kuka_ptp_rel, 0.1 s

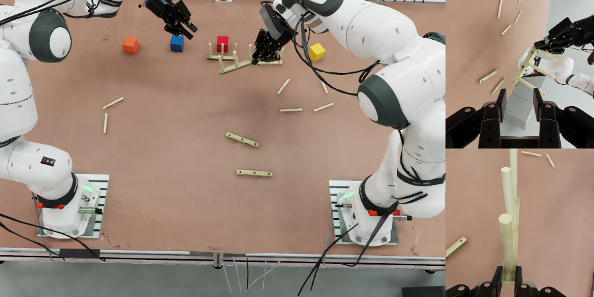R joints 89 21 -65 -118 65 112 -119, 447 -114 231, -21 60 -77, 94 34 0, 17. L joints -10 34 -9 -89 -59 93 21, 520 109 277, -50 -78 -39, -1 -44 90, 37. Camera -315 0 1169, 40 -1 -91, 2 -100 2

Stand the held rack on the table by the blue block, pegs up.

R: PTP_REL {A1 0.28, A2 0.09, A3 0.05, A4 -0.60, A5 1.62, A6 1.38, A7 0.39}
R: GRIP(0.1)
L: PTP_REL {A1 -0.13, A2 -0.88, A3 -0.04, A4 -0.89, A5 0.56, A6 1.33, A7 3.58}
L: GRIP(43.0)
